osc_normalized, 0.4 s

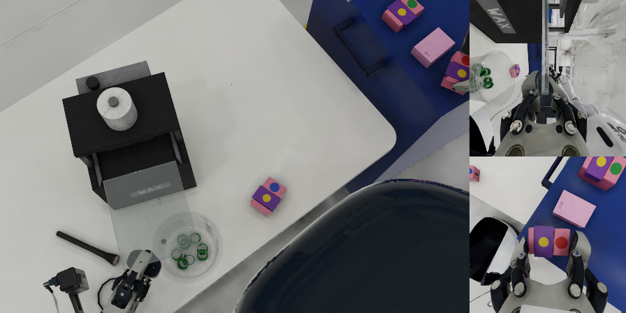R 272 -575 197, 53 25 -81, 44 -90 1, 74. L 386 98 180, 43 -90 1, -1 0 100, 9. Camera 207 51 1052, 24 -20 -95, -65 -76 0

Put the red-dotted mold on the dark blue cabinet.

[-0.003, -0.006, -0.102, -0.011, 0.007, -0.001, -0.53, 0.000, 0.000, 0.000, 0.000, 0.000, 0.000, 1.00]
